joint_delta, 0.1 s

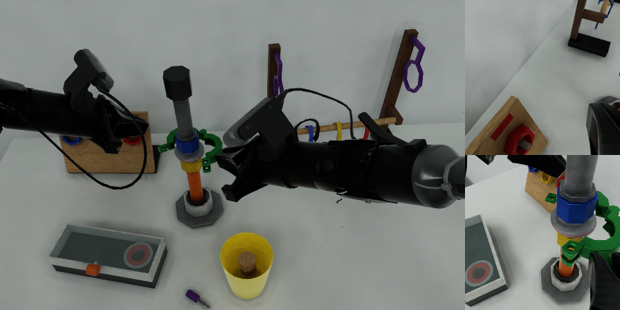R joints 35 114 -70 -55 -20 44, 417 53 159, 57 70 -44, 77 -63 0, 10. L joints 8 119 -88 -65 58 100, 494 197 162, 42 -69 -59, -86 -52 0, 0. Camera 10 33 579, 70 2 -71, -1 -100 -4

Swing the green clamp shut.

R512502497527509477490
